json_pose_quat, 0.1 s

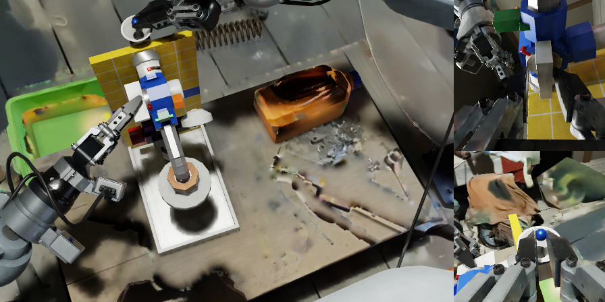R 565 -33 366, 30 85 -43, 94 -33 1, 11. L 486 11 291, 40 -89 21, 38 -5 -93, 24. Camera 100 30 984, 35 -15 -92, -39 -92 0
{"right": {"position": [0.565, -0.033, 0.366], "rotation": [0.308, -0.688, -0.490, -0.438], "gripper": 0.011}, "left": {"position": [0.486, 0.011, 0.291], "rotation": [0.285, -0.028, 0.629, -0.723], "gripper": 0.024}}

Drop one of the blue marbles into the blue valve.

{"right": {"rotation": [0.311, -0.687, -0.488, -0.440], "gripper": 0.024}, "left": {"rotation": [0.285, -0.028, 0.628, -0.723]}}
